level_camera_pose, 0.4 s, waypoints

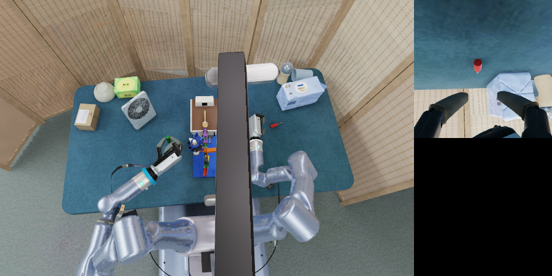R 260 1174 538, 68 63 37, -42 -8 91, 34, tips 3 71 132, 5 127 139, -7 87 84, -25 86 81, -44 91 80. L -150 908 367, -15 2 99, 99 0 15, 13, tips -1 74 134, 1 113 141, 11 83 87, 29 84 82, 48 90 80. Camera 1253, 0 93 37, 100 1 0
R565794384568563537458492591034t500500500i500500500m500500500r500500500l500500500 L462727342485502599599500515013t500500500i500500500m500500500r500500500l500500500

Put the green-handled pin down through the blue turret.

R577807389581551530465500594031t500499500i500501500 L473718337493479597600500507000
